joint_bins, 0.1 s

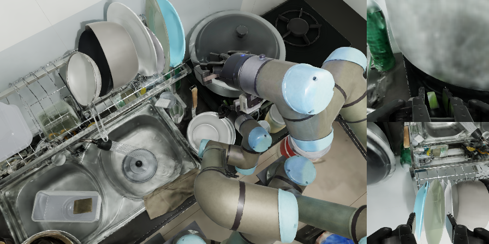R joints 108 -116 84 -108 -100 20, 365 -36 664, 77 8 -63, 2 99 15, 48. L joints -138 -111 -127 16 115 160, 394 -218 153, 77 -23 -60, -28 -96 1, 30. Camera 75 230 1264, 29 -20 -93, -57 -82 0

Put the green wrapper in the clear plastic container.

128 128 128 128 128 128 139 128 128 128 129 128 128 87
